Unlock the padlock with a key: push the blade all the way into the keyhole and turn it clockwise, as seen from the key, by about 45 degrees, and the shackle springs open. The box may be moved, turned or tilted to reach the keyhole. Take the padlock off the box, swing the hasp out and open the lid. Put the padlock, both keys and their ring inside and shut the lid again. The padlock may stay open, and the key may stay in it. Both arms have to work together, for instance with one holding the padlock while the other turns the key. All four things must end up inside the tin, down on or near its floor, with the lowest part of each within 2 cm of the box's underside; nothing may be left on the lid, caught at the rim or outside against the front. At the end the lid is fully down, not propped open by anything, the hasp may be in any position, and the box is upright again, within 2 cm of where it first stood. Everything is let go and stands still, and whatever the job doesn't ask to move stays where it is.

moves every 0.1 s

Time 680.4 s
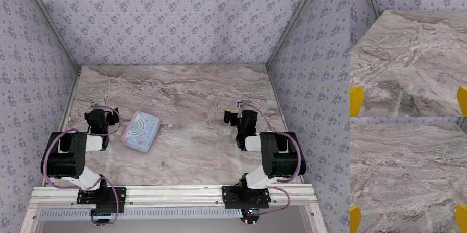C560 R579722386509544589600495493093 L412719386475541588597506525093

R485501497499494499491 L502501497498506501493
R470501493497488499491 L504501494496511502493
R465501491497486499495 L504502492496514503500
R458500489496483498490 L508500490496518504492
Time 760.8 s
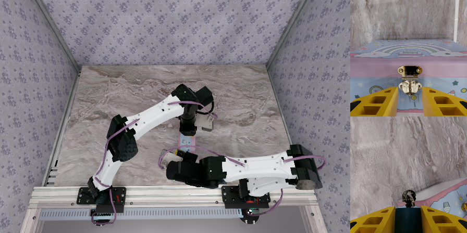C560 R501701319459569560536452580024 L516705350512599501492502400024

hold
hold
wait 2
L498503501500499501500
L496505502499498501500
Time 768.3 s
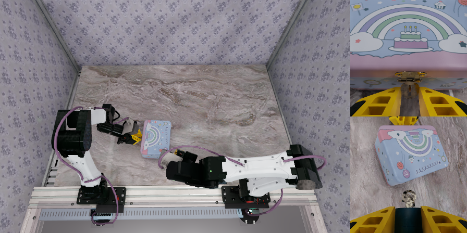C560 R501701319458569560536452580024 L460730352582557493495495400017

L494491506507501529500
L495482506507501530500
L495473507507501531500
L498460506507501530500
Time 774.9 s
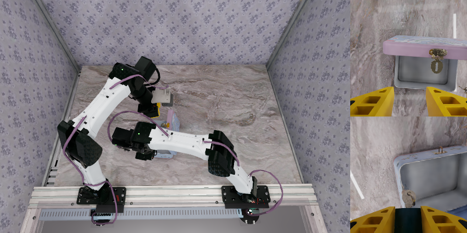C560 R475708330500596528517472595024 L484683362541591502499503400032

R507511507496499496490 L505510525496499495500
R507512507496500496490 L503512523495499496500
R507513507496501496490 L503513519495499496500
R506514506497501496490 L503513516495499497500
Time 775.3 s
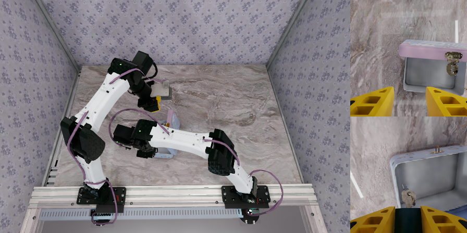C560 R476708332501596527516473595024 L484682368545589503501503400032

R505516505497500496490 L503513515495499497500
R504516504497500496490 L503513515496499498500
R505517505497501496490 L503514516495499498500
R504516505497501497490 L503515515495499498500
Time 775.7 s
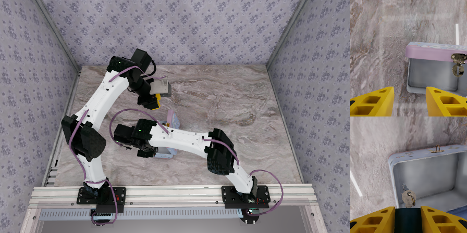C560 R476710333502596527515473595024 L484681370548588504502503400032

R504515504497501497490 L503515512495499499500
R504513503497501497490 L502516508495499500500
R503512502497501497490 L503515507495499500500
R503512502497501497490 L503515507495499500500
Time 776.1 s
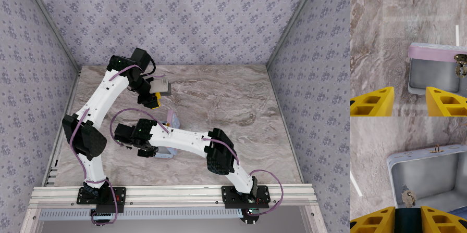C560 R477710333503596527515473595024 L484681371549587503502503400032

R504512502497501497490 L502515507495499500500
R503509501498501498490 L502514506496499500500
R503505500 L500509505
R501502499 L501503502
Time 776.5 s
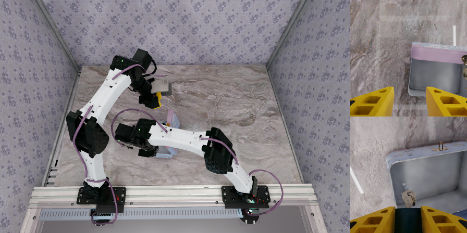C560 R477713334505597525515475596024 L484685373549587501503499400032

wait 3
L499502499
L499502499
L499502499
L499502499
L499502499
L499502499
L499502499
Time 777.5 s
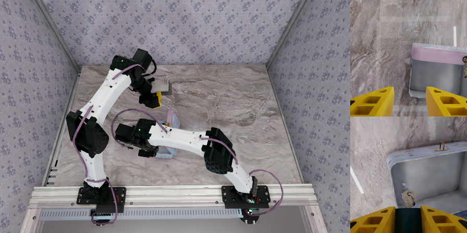C560 R477713334505597525515475596024 L485685373549587501502500400032

hold
hold
hold
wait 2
R501507506
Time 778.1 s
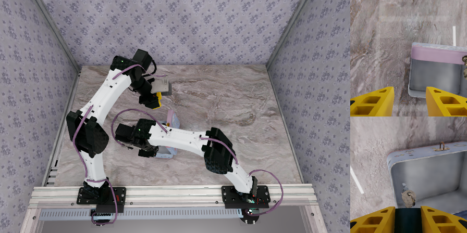C560 R477713334505597525515475596024 L485685373549587500503499400032

R502513511
R503519517
R502520521
R500522523
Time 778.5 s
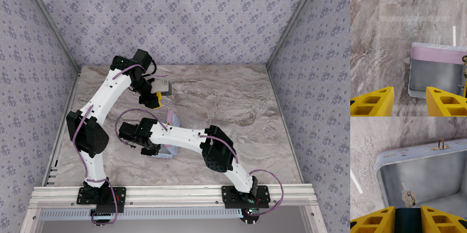C560 R479719338506597524516475595024 L485685373549587500503499400032

R499525523
R499526523
R499525522
R498519517
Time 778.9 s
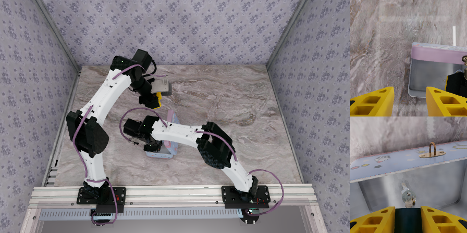C560 R481726344506597525516475595024 L485685373549587500503499400032

R497515514
R497513511
R498512510
R499512509
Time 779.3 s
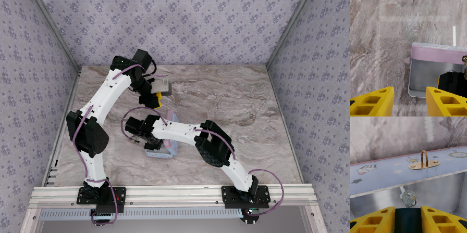C560 R480729348505597525516474595024 L485685373549587500503499400032

R500512509
R500511508
R500511507
R500511507
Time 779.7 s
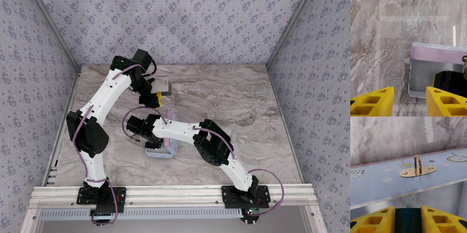C560 R480732350505597525516474595024 L485685373549587500503499400032

R500508505
R500507503
R500505502
R500504501
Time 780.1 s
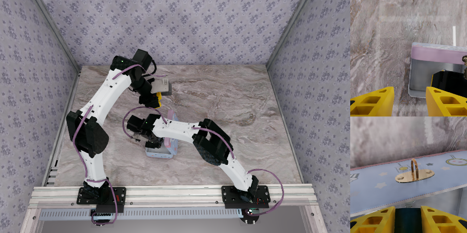C560 R480732351504597526516474595024 L485685373549587500503499400032

R500504501
R501504501
R501504501
R500503501
hold
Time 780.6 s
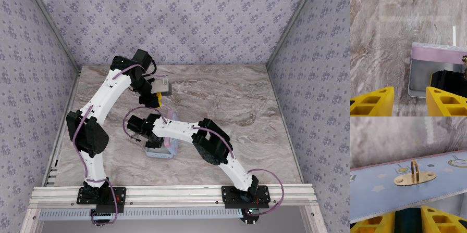C560 R480734351505597525515475596024 L485685373549587500503499400032

hold
hold
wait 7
R500499500500499500507
hold
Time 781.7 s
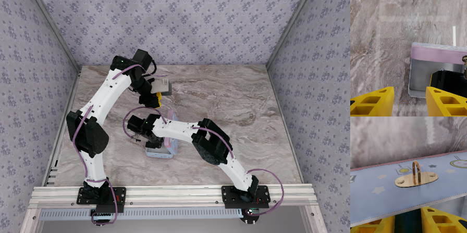C560 R480734351505597524515475596024 L485685373549587500503499400032

hold
hold
hold
R500499500500500500514
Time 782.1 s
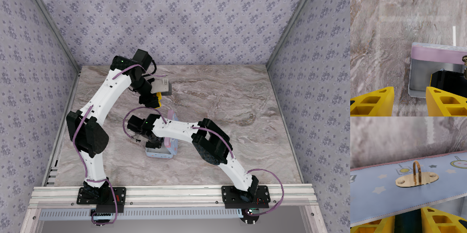C560 R480734351505597524514475596027 L485685373549587500503499400032

R500499500500500500506
hold
hold
hold
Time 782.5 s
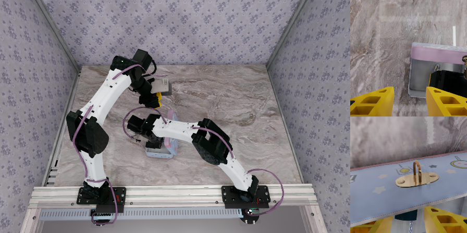C560 R480734351505597524514475596031 L485685373549587500503499400032

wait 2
R498491496
R497483491
R495474485
R496467481
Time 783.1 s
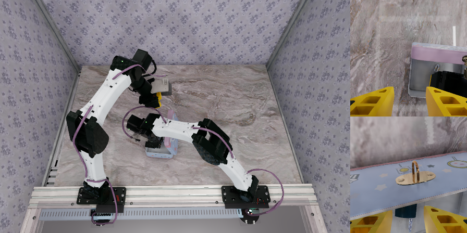C560 R480732350505597524514475596031 L485685373549587500503499400032

R496461473
R497456467
R499450465 L500503485500503504500
R499445466501502502500 L501505470500505507500
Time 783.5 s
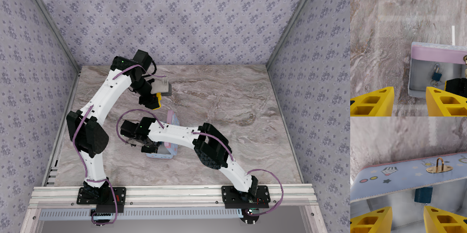C560 R477725341505597524512476596031 L484687372547588498502497400032

R502451472501502502500 L501504466501506508500
R504453470502503503500 L502498464504507508500
R507455466503503503500 L500496465506506508500
R507457468503503503500 L497498470505505508500
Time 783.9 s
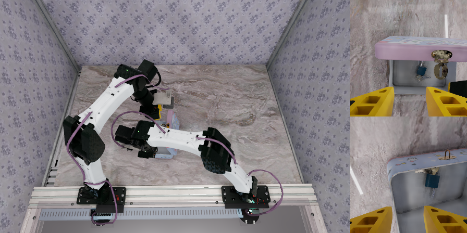C560 R476716332503597524512476596031 L484689360540591494496495400032

R508456465506503507500 L497502475505504508500
R511457466508503510500 L498505480505503507500
R513461470509504510500 L498507482504503506500
R515465470512504514500 L499501490505502504500
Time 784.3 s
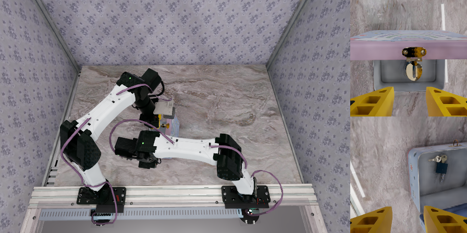C560 R478707320497596528513473595031 L484693352533594492492494400032

R516470471515505518500 L500496497505501501500
R513478481513505515500 L500493500505501500500
R513477489514505519500 L501493499505501500500
R513478497516506524500 L500494499504501500500
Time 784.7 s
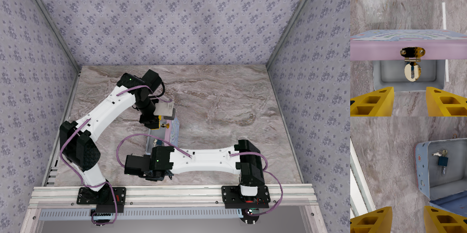C560 R485704312486592537516465592031 L484693352533594493492496400032

R526484505518506525500 L500494499504501500500
R525481509518505526500 L500494499503501500500
R512480511515504525500 L501497499
R506482515513504522500
